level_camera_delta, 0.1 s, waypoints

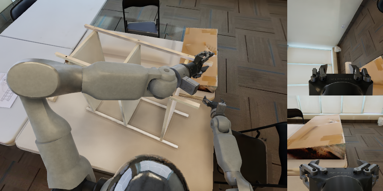R 485 1013 653, 21 42 89, 97 -1 -22, 102. L 284 532 523, 76 26 60, -12 96 -26, 61. Camera 1104, 1 84 55, 100 -1 0

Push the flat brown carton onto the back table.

R500500500500500500500 L452483457493510506499
